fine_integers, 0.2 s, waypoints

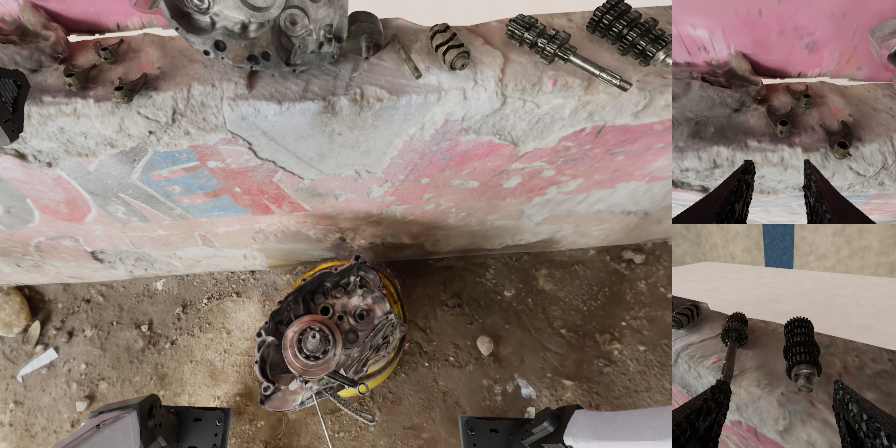R 417 -442 422, 84 53 -14, 53 -85 -2, 68. L 342 364 443, 90 9 -43, 10 -100 0, 33. Camera 57 3 705, 44 3 -90, 3 -100 -2
41664,-44219,42243,-20474,-5650,-17681,6750,34175,36398,44349,-26151,-1271,-16415,3332

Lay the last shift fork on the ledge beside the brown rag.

41444,-44224,42439,-20482,-5650,-17701,6836,34401,36403,44173,-26217,-1261,-16358,3416
